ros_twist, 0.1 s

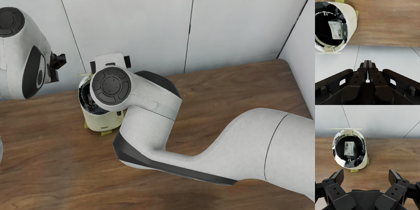R 494 -23 272, 45 1 -89, 2 -100 0, 85. L 617 161 266, 31 1 -95, -5 100 0, 1. Camera 26 -50 1073, 46 -8 -88, -17 -98 0

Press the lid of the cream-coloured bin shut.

right_twist: {linear: {x: -0.050, y: -0.223, z: 0.026}, angular: {x: 0.00, y: 0.00, z: 0.00}}
right_gripper: {position: 0.085}
left_twist: {linear: {x: 0.046, y: -0.220, z: -0.025}, angular: {x: 0.00, y: 0.00, z: 0.00}}
left_gripper: {position: 0.000}
